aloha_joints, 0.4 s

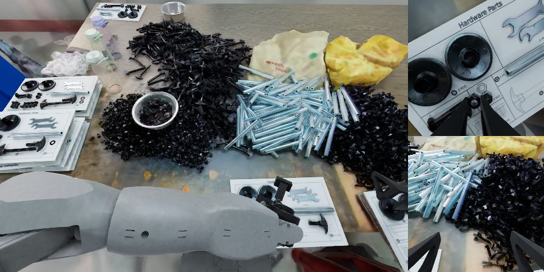R joints 29 -14 -25 120 -19 -29 15, 443 -447 157, 92 -1 -39, -2 -100 -1, 89. L joints 61 29 -105 -112 121 18 -60, 362 -93 56, 20 -26 -95, -48 -87 14, 16. Camera 324 124 640, 47 -1 -88, -1 -100 1
[1.068, 0.499, -1.834, -1.959, 2.105, 0.307, -1.041, 0.18, 0.509, -0.251, -0.438, 2.089, -0.325, -0.510, 0.257, 0.99]

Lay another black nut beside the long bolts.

[1.044, 0.492, -1.828, -1.941, 2.082, 0.309, -1.030, 0.10, 0.509, -0.251, -0.438, 2.089, -0.325, -0.510, 0.257, 0.99]
